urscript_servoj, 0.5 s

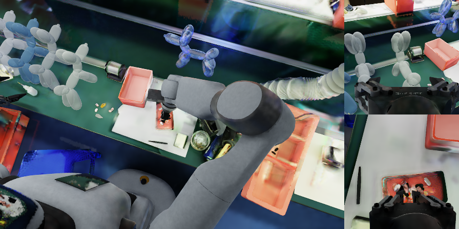R joints -136 -76 66 95 66 -21 -30, 426 -57 49, -3 17 -98, 98 22 0, 18. L joints 143 -54 -113 -122 -51 34 51, 296 463 275, 75 -29 -60, -37 -93 -2, 102. Camera 144 -198 966, 31 11 -94, 33 -95 0
servoj([-2.3692, -1.3239, 1.1452, 1.6643, 1.1573, -0.3623, -0.5273]) # right
rq_move(210) # right
servoj([2.4962, -0.9374, -1.9730, -2.1350, -0.8936, 0.5917, 0.8953]) # left
rq_move(0) # left

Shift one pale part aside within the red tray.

servoj([-2.4566, -1.3230, 1.1774, 1.6287, 1.1107, -0.3936, -0.5053]) # right
rq_move(225) # right
